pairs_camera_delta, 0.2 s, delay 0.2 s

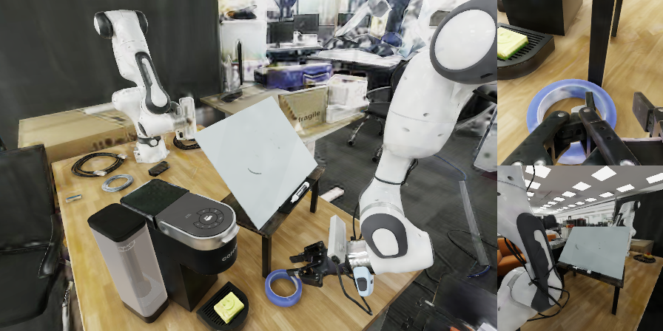R 126 288 771, -83 29 48, 31 -49 82, 44. Camera 698, -3 -87 -50

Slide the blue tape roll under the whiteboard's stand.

position x=-13 y=+14 z=+10 rotation rx=-0.4 ry=-0.3 rz=+0.1 grip=+1
